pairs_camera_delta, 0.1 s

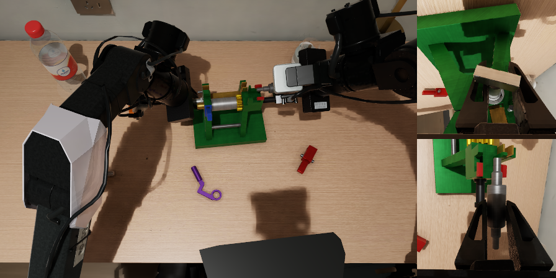R 140 -98 593, -54 1 84, -9 -99 -5, 18. L -30 -81 684, 41 11 91, -11 -98 16, 22. Camera 683, 0 -37 -93

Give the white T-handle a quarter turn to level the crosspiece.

R: position x=+0 y=+0 z=+0 grip=-18 | L: position x=-2 y=+0 z=-18 rotation rx=+10.0 ry=-0.4 rz=+0.7 grip=+1
